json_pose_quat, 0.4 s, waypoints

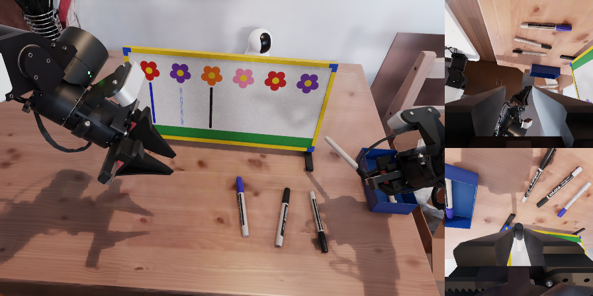R 331 -267 142, 41 35 -84, -42 89 17, 14. L 284 79 217, -4 -76 -65, 99 5 -12, 33. Camera 2 -11 586, 65 1 -76, 5 -100 3
{"right": {"position": [0.331, -0.267, 0.142], "rotation": [0.248, -0.186, 0.941, 0.140], "gripper": 0.014}, "left": {"position": [0.284, 0.079, 0.217], "rotation": [0.263, 0.609, 0.674, -0.325], "gripper": 0.033}}

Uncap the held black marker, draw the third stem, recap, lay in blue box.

{"right": {"position": [0.360, -0.346, 0.119], "rotation": [0.189, -0.001, 0.982, 0.005], "gripper": 0.000}, "left": {"position": [0.284, 0.078, 0.217], "rotation": [0.263, 0.609, 0.674, -0.326], "gripper": 0.034}}
